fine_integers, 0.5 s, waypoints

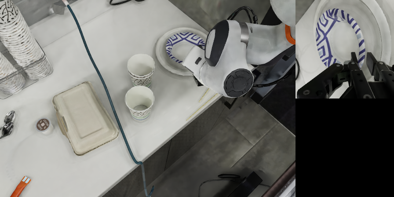R 550 -40 52, 62 -32 -72, -64 32 -70, 23. Camera 238 399 777, 37 -28 -89, -62 -78 -1
54975,-3955,5186,-13656,22075,-9048,2308

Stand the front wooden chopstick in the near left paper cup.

49345,-8052,6401,-21462,21662,-7461,2985
